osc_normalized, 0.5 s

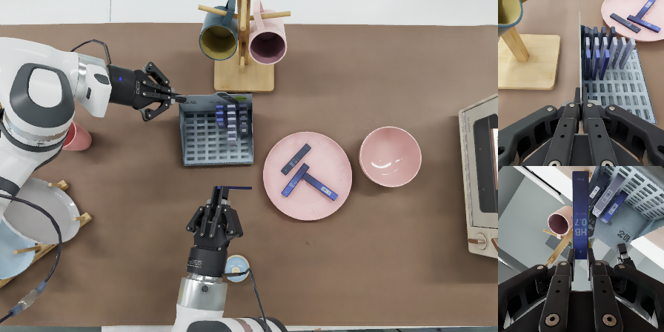R 464 57 182, 97 -16 -18, 3 81 -59, 17. L 681 155 130, 1 -77 -63, -100 -1 0, 3. Camera 439 -1 854, 12 0 -99, -1 -100 0

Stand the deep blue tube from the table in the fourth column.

[0.277, 0.067, 0.127, 0.495, -0.127, 0.071, 1.00, 0.000, 0.000, 0.000, 0.000, 0.000, 0.000, 1.00]
